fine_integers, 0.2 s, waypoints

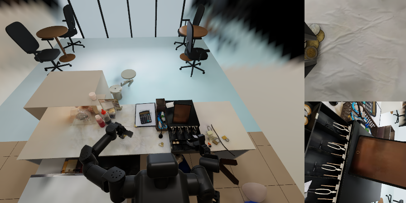R 366 -321 162, 81 23 -55, 28 -96 1, 107. L 475 312 36, 6 -3 -100, -89 45 -7, 33. Camera -89 47 1243, 64 -2 -77, -4 -100 0
36575,-32051,16226,-26278,-3834,-14253,10660,47482,31214,3588,-16352,26444,-929,3277

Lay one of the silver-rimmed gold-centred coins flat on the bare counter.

36575,-32051,16226,-26278,-3834,-14253,10660,47064,31275,2486,-15713,26761,-1013,3186
